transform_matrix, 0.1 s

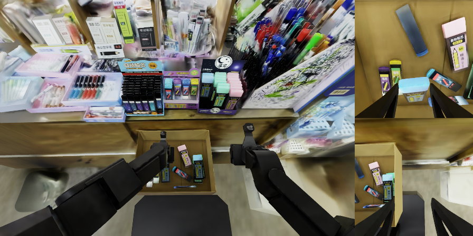R 412 -210 294, 46 1 -89, 0 -100 -1, 53. L 438 88 110, 9 -2 -100, -1 -100 2, 45. Base. Camera 218 25 882, 50 0 -86, 0 -100 0
right matrix: 0.886 0.003 0.464 0.412 -0.003 -1.000 0.012 -0.210 0.464 -0.012 -0.886 0.294; gripper: 0.053
left matrix: 0.996 -0.008 0.093 0.438 -0.006 -1.000 -0.018 0.088 0.093 0.017 -0.995 0.110; gripper: 0.045
base: 0.000 0.000 0.000

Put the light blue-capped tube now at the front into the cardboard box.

right matrix: 0.886 0.002 0.464 0.413 -0.003 -1.000 0.011 -0.210 0.464 -0.012 -0.886 0.294
left matrix: 0.996 -0.007 0.086 0.441 -0.006 -1.000 -0.011 0.088 0.086 0.010 -0.996 0.089; gripper: 0.041
